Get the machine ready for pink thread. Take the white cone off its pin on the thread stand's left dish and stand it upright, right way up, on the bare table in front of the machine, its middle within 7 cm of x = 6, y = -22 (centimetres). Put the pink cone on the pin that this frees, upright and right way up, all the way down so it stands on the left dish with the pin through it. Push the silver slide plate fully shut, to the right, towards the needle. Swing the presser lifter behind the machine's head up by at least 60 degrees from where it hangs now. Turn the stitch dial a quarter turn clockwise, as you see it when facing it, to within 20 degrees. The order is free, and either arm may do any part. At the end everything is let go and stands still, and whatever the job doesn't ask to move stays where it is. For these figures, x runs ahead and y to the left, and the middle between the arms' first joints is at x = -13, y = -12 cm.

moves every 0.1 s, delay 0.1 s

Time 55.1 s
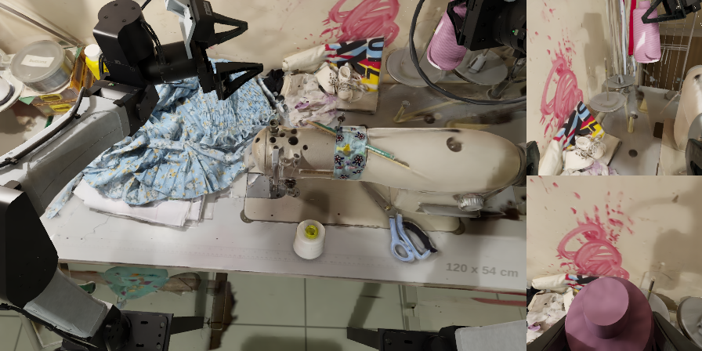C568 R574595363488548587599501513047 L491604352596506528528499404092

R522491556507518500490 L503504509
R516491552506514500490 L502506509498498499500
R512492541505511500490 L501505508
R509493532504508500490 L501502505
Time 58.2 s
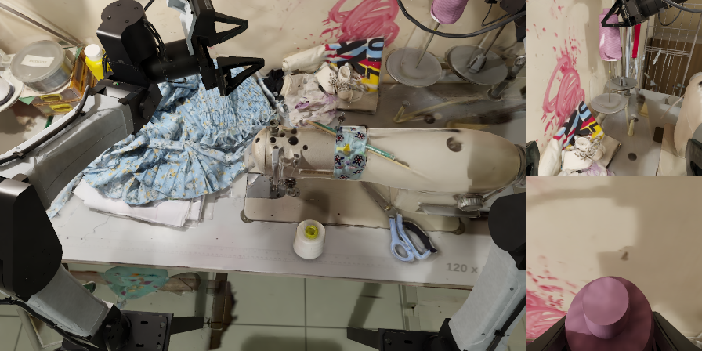C568 R581601387504545589600500495047 L491607353596506528528485405092

R500507500 L488516488470504494500
R500504500 L488513487470505493500
R500506500503500500490 L488512486470505493500
R500510500503500500490 L489512485470506493500
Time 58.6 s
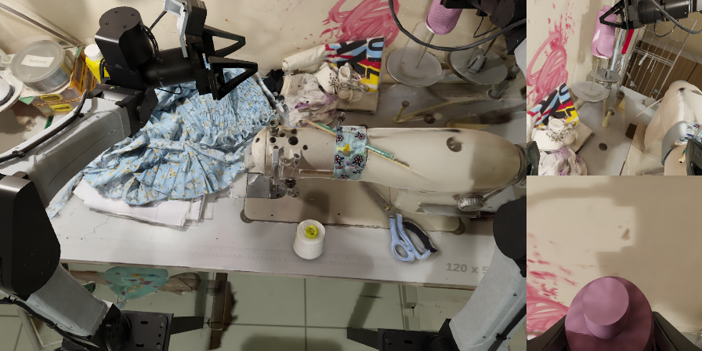C568 R581605387504546589600500495047 L488611352597507524524461411092

R500521500503500500490 L489511485470505493495
R500530500504500500490 L489509485471505493495
R500536500504500500490 L489509485472505493500
R500537501504499500490 L489507486473505492500
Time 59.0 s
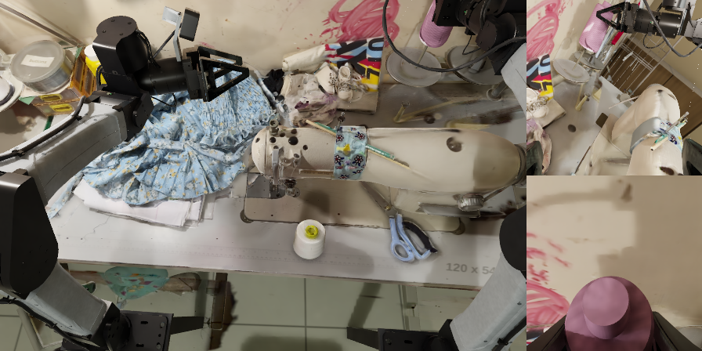C568 R581616386505545589600500495047 L485615349598507518518435426087

R499522502504499500490 L491504488480504494500
R499520502505499500490 L491505489480505494500
R499521502505500500490 L491506488478505494500
R500525501504500500490 L491513486475505494500
